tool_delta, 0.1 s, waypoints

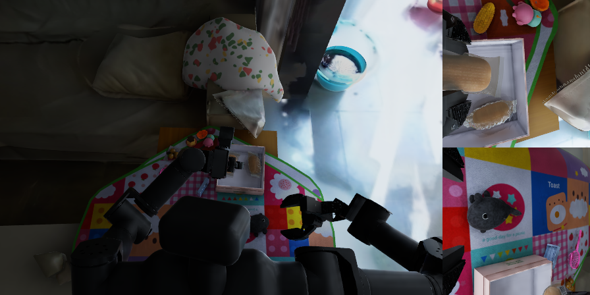R 226 1209 295, -71 70 4, 6 0 100, 82. L 50 1208 514, 18 91 38, 97 -11 -19, 42. Camera 1307, 1 90 44, 100 -1 0

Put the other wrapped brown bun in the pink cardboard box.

R500500500500500499500 L490524508504500493458
